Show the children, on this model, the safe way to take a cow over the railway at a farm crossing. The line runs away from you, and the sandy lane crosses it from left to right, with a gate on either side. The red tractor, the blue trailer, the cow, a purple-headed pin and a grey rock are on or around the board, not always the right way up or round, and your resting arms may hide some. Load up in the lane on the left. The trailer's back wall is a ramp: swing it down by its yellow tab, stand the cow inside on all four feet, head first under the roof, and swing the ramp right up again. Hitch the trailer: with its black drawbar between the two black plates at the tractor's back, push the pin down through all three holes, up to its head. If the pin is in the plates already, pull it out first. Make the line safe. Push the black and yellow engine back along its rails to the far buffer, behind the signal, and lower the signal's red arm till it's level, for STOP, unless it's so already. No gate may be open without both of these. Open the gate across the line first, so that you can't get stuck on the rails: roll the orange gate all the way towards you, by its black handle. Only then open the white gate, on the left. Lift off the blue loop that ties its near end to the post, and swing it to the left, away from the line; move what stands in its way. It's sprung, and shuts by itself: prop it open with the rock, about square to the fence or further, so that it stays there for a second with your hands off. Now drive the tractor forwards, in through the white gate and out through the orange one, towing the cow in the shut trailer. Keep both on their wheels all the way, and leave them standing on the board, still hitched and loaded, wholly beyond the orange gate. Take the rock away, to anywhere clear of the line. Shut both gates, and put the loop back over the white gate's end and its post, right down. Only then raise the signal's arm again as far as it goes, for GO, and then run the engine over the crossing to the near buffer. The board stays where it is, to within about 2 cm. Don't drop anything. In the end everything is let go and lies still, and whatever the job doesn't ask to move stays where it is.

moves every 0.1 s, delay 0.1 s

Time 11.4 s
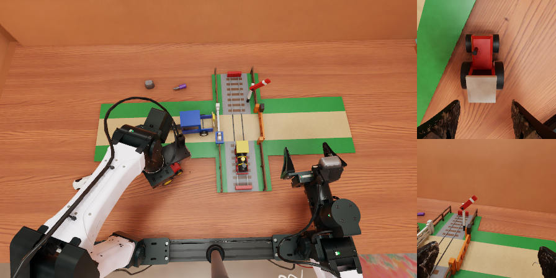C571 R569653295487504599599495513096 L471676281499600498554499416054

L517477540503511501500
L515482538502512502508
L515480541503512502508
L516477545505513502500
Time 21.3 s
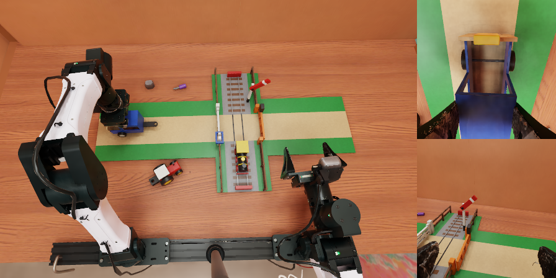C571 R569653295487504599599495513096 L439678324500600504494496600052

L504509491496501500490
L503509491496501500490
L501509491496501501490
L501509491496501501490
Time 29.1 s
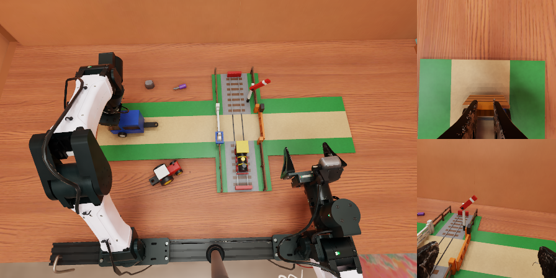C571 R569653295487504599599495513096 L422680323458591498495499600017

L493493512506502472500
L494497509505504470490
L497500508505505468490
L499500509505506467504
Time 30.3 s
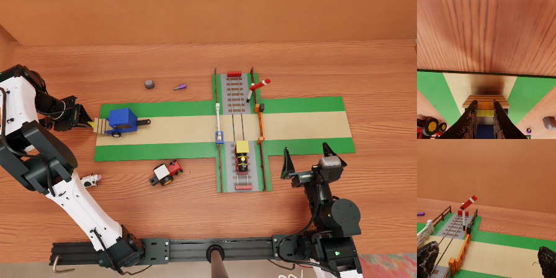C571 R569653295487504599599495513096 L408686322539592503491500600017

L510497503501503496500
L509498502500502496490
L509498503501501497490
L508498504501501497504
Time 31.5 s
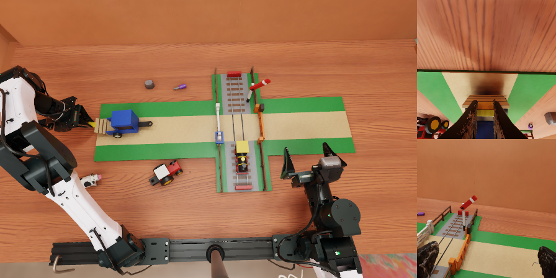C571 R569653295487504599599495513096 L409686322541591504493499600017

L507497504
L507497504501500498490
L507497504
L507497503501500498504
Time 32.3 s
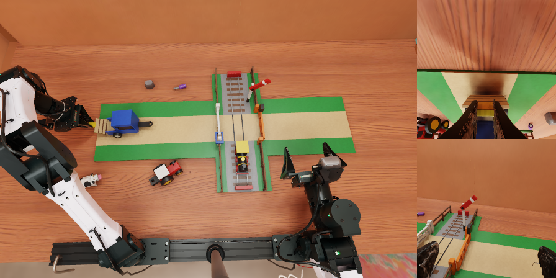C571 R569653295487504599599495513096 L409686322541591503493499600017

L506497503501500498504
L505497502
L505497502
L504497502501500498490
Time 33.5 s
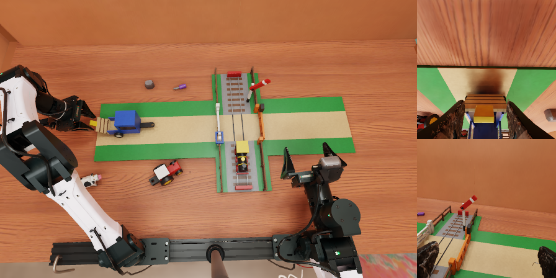C571 R569653295487504599599495513096 L410686323543590504494498600044

L505479507502501505500
L509460513504501509500
L507464511501502521500
L501474504498502531500
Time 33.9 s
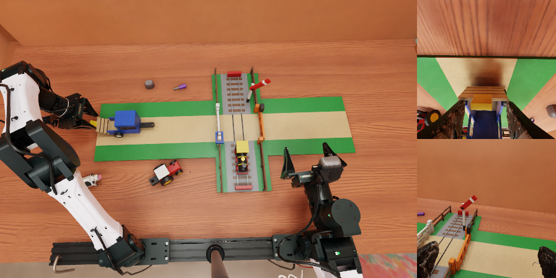C571 R569653295487504599599495513096 L413684324543590502495500600044

L493481496496500540506
L488486490496497544506
L485485490499494546505
L485481491503492547500
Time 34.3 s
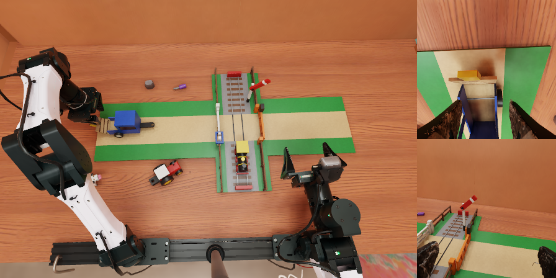C571 R569653295487504599599495513096 L418681326510600499501501600050

L478488491503492541500
L472497489502491534500
L472497489501492524500
L477492490500494516500
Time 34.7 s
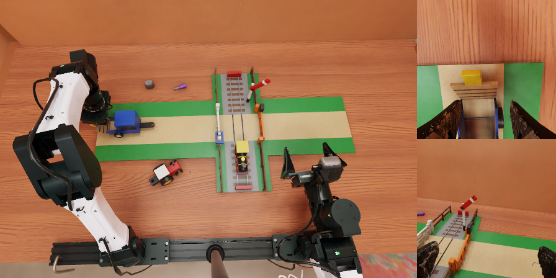C571 R569653295487504599599495513096 L416683325476597500498499600051

L483484496502496511500
L486484498503497508500
L488484499504498507500
L489484499504498506500
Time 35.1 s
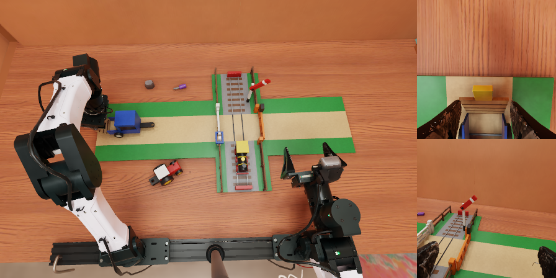C571 R569653295487504599599495513096 L414684323470595497496501600051

L489485499504498506500
L490484499504498506500
L490484499503498506500
L490484499504498506500
L489483499504498506500
L490484499504498506500
L490483499504498506500
L490483499504498506500
L490483499504498506500
L490483500504498506500
L490483500504498506500
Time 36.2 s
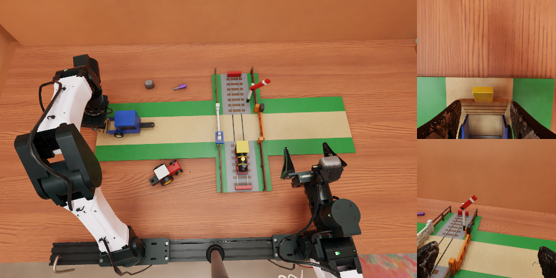C571 R569653295487504599599495513096 L413684323469595498496501600051

L491485500503498505500
L492488500502498504500
L493489500503499504500
L493489500503499503500
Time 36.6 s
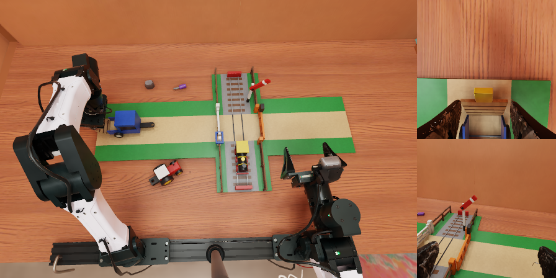C571 R569653295487504599599495513096 L413683323467594498495500600051

L493489500502499503500
L494489500502499503500
L494489500502499503500
L494489500502499503500
L489495494500499508500
L485500488498498512500
L482501487498498513500
L481497491500497513500
L485492495501498511500
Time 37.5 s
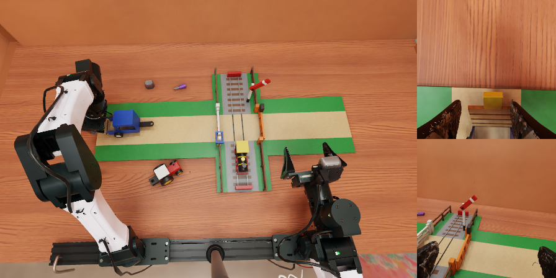C571 R569653295487504599599495513096 L410686320461592495494503600051

L488490497501498508500
L491489498502498506500
L493489499502499505500
L494490499502499504460
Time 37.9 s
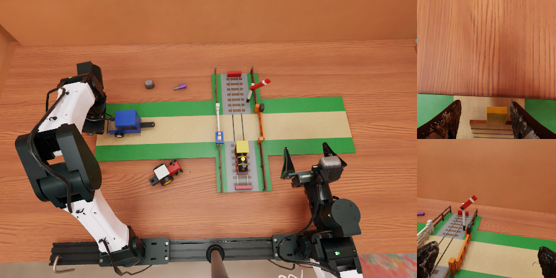C571 R569653295487504599599495513096 L409687319457590494493503600051

L494490500502499504460
L494490500502499504479
L494489500502499504492
L494490500502499504492
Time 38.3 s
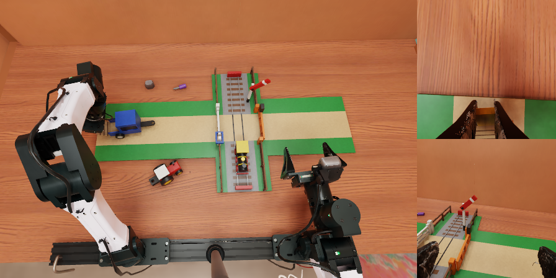C571 R569653295487504599599495513096 L409687319457590494493503600019

L494490500502499504492
L490495501502499495490
L487499503503499486490
L488503505504500476490
L490507506504501470490
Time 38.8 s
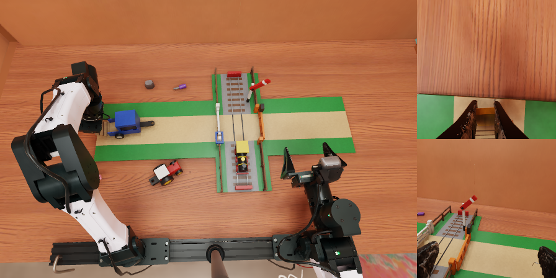C571 R569653295487504599599495513096 L408687319461592494492503600019

L497515507504502466490
L502519508505503464490
L505518510506503463490
L506516510507503463490
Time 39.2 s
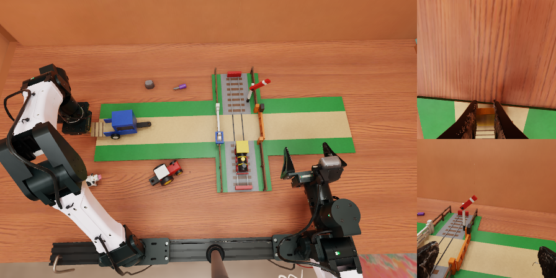C571 R569653295487504599599495513096 L404691318496600495490504599018

L507516512508503463490
L507516512509503463490
L506510512509502474490
L504504512509502485490
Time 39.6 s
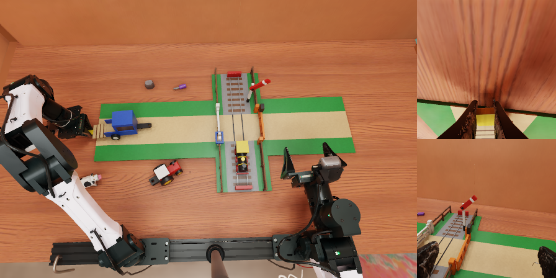C571 R569653295487504599599495513096 L405697318532595497491506599018

L508497515508502492490
L513495517506501494490
L511497514504501495490
L509499511503501496490
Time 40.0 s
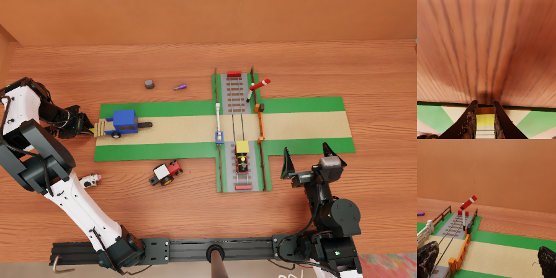C571 R569653295487504599599495513096 L407696320539592502492501600018

L505500508503500497490
L503501506502499497490
L503501506502499497490
L503501506502499497490
L503501506502499497490
L503501506502499497490
L502501506502499497490
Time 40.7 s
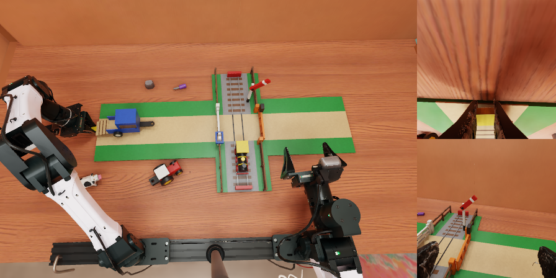C571 R569653295487504599599495513096 L408696321540592502493500600018

L502501505
L501500504
L500499503
L500499503
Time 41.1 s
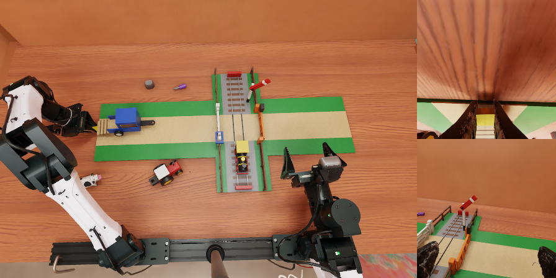C571 R569653295487504599599495513096 L409696322541591503493500600018

L499499503
L499499503
L499499503
L499499503
L499499503
L500500502
hold
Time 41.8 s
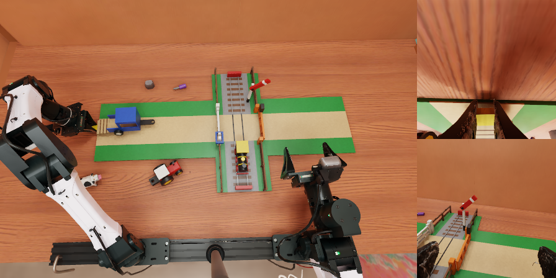C571 R569653295487504599599495513096 L408696322542591504493499600018

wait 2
L501500497499501504490
L503498494499501508490
L503498491498502513490
L503494489497503517490
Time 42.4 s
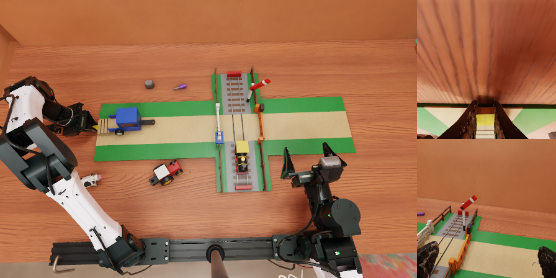C571 R569653295487504599599495513096 L408697323541591505493498600018

L501494488496504519490
L500494488495503519490
L499495487495502517490
L497495488496502516490
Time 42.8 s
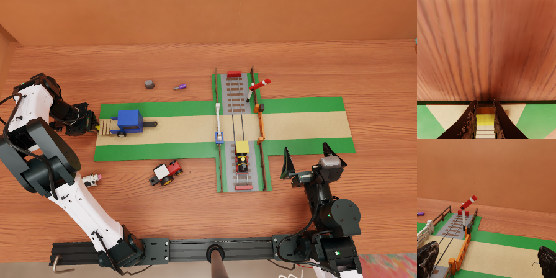C571 R569653295487504599599495513096 L410697322526597504496497600018

L495495488496502513490
L494496488496501510490
L493496489497501508490
L493495490497501507490
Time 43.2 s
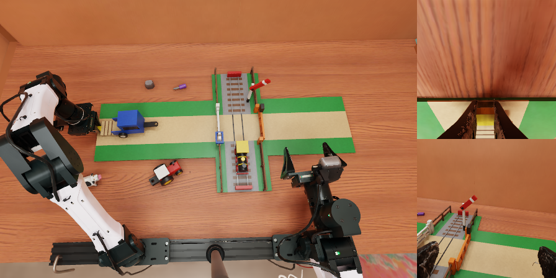C571 R569653295487504599599495513096 L410697322520598502497498600018

L493495490497501507528
L493495490497501507528
L494495491498501507518
L495495492498501506500
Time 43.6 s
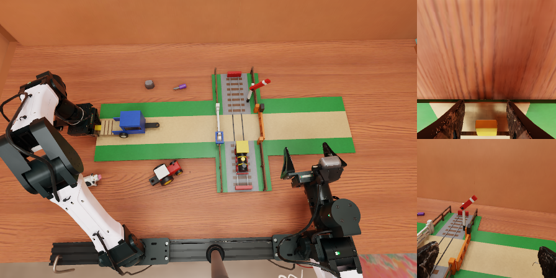C571 R569653295487504599599495513096 L410697322518598502497499600044

L496495492498501505500
L496495492498501505500
L494481496500501506500
L492467499501501507500
L489456493502500505500
L484448490504498503500
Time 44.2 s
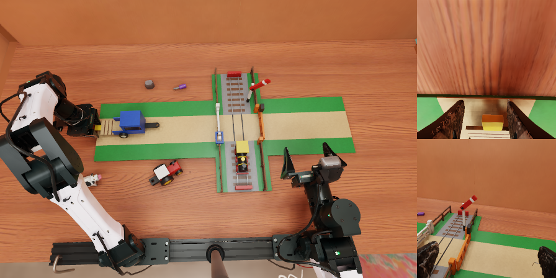C571 R569653295487504599599495513096 L410695320520598499497501600045

L483456466502495498500
L479467446501491494500
L480475432500489491500
L483480429500490489500
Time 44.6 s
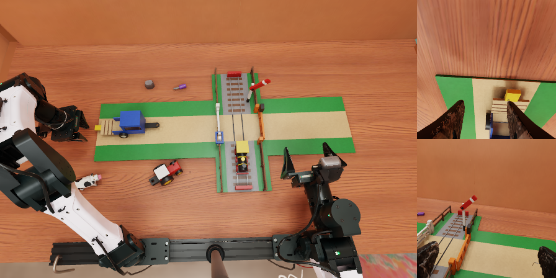C571 R569653295487504599599495513096 L406684310525597501489502599045

L486480432503491489505
L487479434505491489505
L488479433507490489505
L489480433509490489500
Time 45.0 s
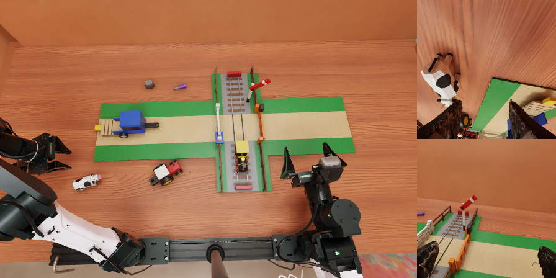C571 R569653295487504599599495513096 L400679287540592506473505596050

L501497452508494493500
L512513472507498497500
L516512490504502499500
L512503495502502500500
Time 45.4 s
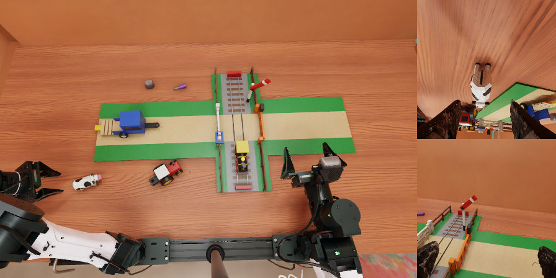C571 R569653295487504599599495513096 L399680272547587517462502593051

L505497496502502502500
L504496495501502502500
L504496495501502503500
L504496495501502503500
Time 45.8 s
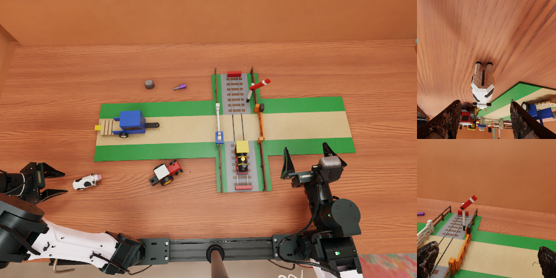C571 R569653295487504599599495513096 L400681273548586518463502593051

L504496495500502503500
L503496494500502503500
L503496494500502503500
L503496494500502503500
L503496494500501503500
L503496494500501503500
L502497496
L502498496
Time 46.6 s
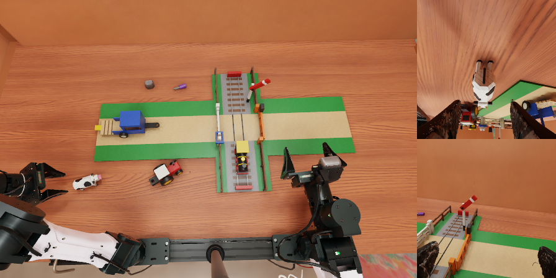C571 R569653295487504599599495513096 L401681272548586519463501593051

L502499496
L502499495
L502498495
L502498496
L502498496
L502498496
L501498495
L501498495
L501499496
L501499496
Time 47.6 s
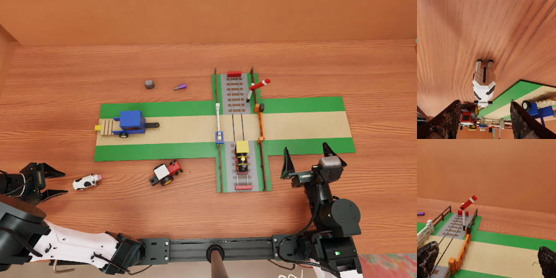C571 R569653295487504599599495513096 L401680272548586519463500593051

L501499496
L505504497498503503500
L510509497496505504500
L514513497496505504500
L515515497496505504500
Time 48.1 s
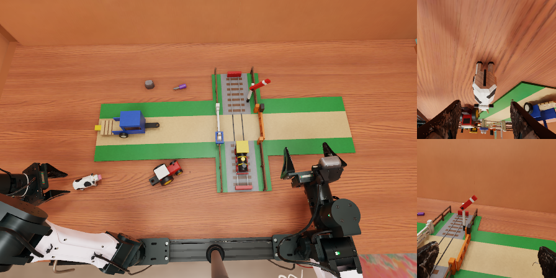C571 R569653295487504599599495513096 L402682273546587518465500594051

L514513499498502502500
L513512501500500500500
L511512501499500499500
L510512500498500498500
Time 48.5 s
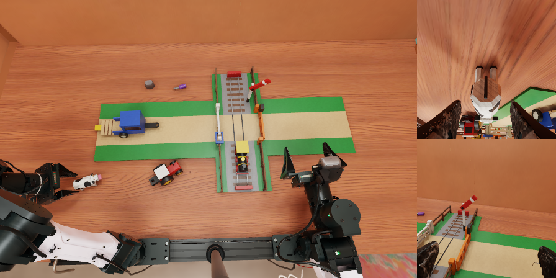C571 R569653295487504599599495513096 L406687273546587517468499595051

L509511500498500498500
L509511499497499497500
L508511498497499497500
L507509498497499497500
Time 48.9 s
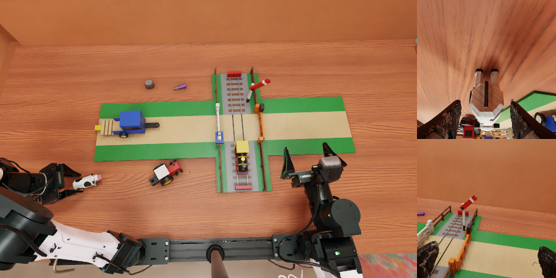C571 R569653295487504599599495513096 L408689274546587516468499595051

L506508498498499497500
L502503499499499498500
L498500499501498499500
L498500499
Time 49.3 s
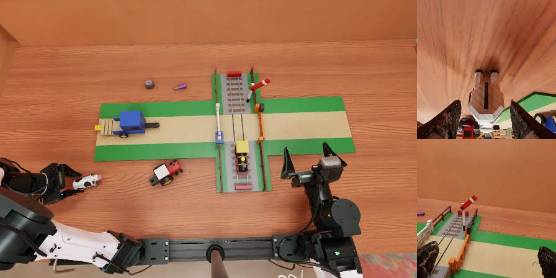C571 R569653295487504599599495513096 L408690274546587517467499595051

hold
L498501498
L498501498
L498501498
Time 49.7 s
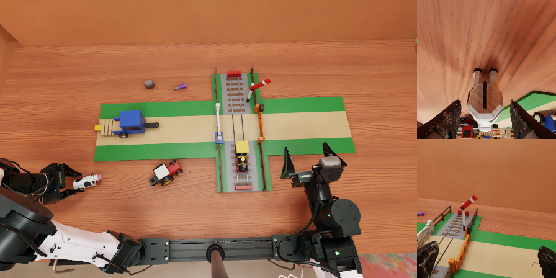C571 R569653295487504599599495513096 L408690274546587518467498594051

hold
hold
hold
hold
hold
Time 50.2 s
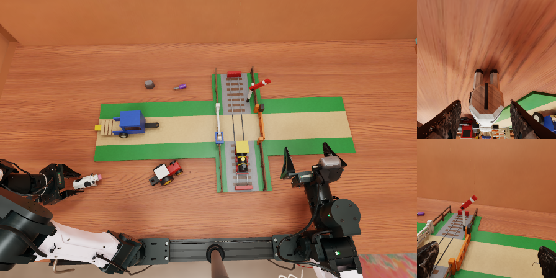C571 R569653295487504599599495513096 L408690274546587518466498594051

hold
L500501500500500500466
L500501500500500500466
L500501500500500500483
L500501500500500500489
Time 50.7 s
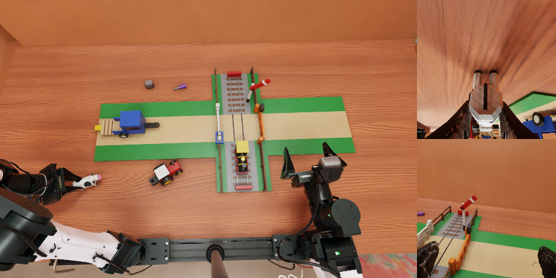C571 R569653295487504599599495513096 L407690274546587518466498594029

L500501500500500500489
L500501500500500500489
L497488502500500501490
L495476504501499503490
L496474519500502504490
L498477533499505505490
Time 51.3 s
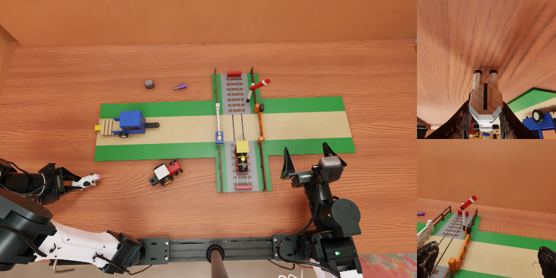C571 R569653295487504599599495513096 L407687274547587517466499594029

L501482535499506505490
L503488536498506504490
L503493536497505503490
L501493540497506505490
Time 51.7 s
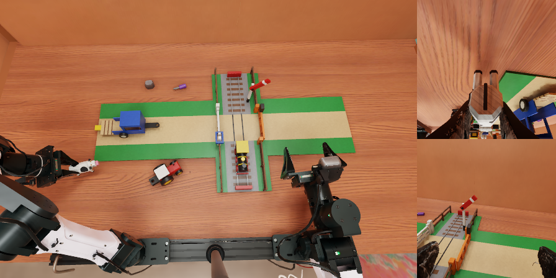C571 R569653295487504599599495513096 L407682286543589516473496596029

L501492542497506506490
L500491541496506506490
L499492540496506506490
L498493540496506507490
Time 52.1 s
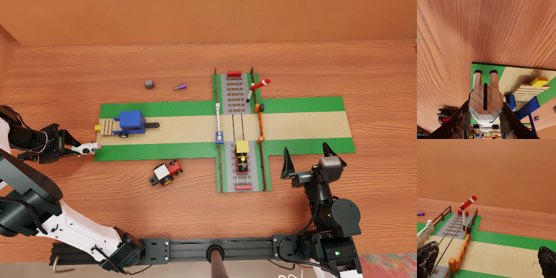C571 R569653295487504599599495513096 L407679300540591512481496598029

L498493540497506508490
L498492540497506508490
L506494536497505507490
L511497530497504506490
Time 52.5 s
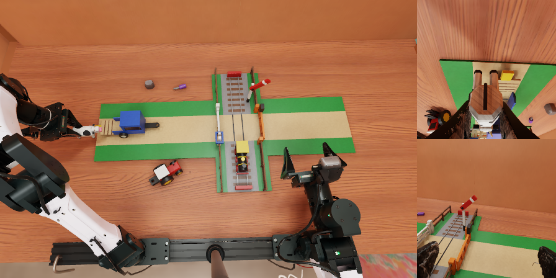C571 R569653295487504599599495513096 L406676312536593508488496599029

L514499523496503505490
L511499516497502504490
L511501509497501504490
L512501503497500503490
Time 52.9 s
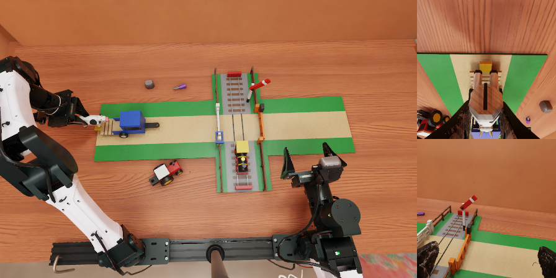C571 R569653295487504599599495513096 L410676322533594506493496600029

L512502501498500502490
L513502499
L513500498
L513496499
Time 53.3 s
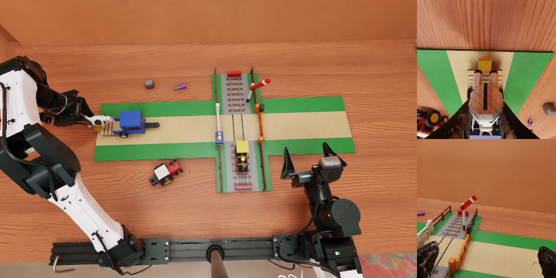C571 R569653295487504599599495513096 L413678322533594503493499600029

L513493500500500503490
L512490500500500503490
L509487499501500504490
L506486499502501504490
